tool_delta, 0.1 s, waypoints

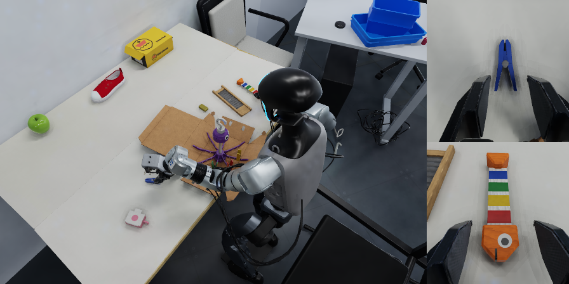R 213 927 960, -58 50 64, 74 -1 68, 59. L -199 927 522, -52 85 3, 6 0 100, 37. Camera 958, 0 81 59, 100 0 0

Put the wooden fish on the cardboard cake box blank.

R490497506502499501499 L495498508501500500499
